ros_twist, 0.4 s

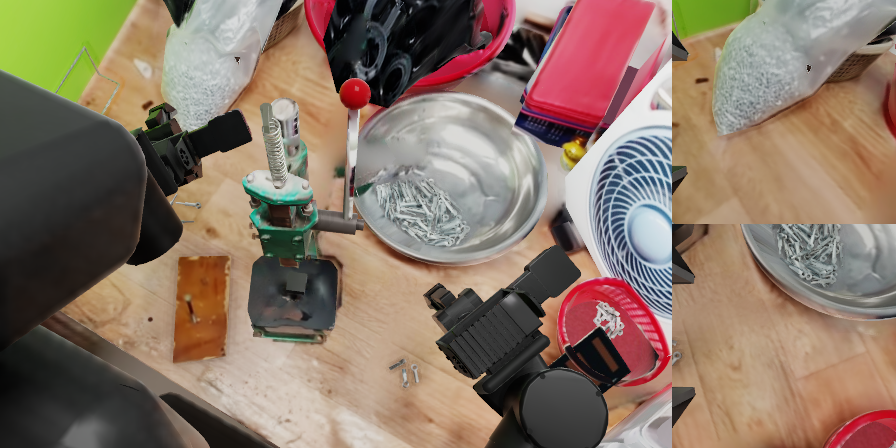R 345 -238 134, 28 14 -95, -37 -89 -24, 76. L 421 250 137, 60 35 -72, -41 -63 -66, 76. Camera 58 -206 947, 38 20 -90, 46 -89 0

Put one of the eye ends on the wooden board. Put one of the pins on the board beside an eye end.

right_twist: {linear: {x: -0.045, y: 0.045, z: -0.071}, angular: {x: -0.10, y: 0.29, z: -0.18}}
right_gripper: {position: 0.076}
left_twist: {linear: {x: -0.045, y: -0.016, z: -0.064}, angular: {x: 0.01, y: 0.49, z: -0.16}}
left_gripper: {position: 0.075}
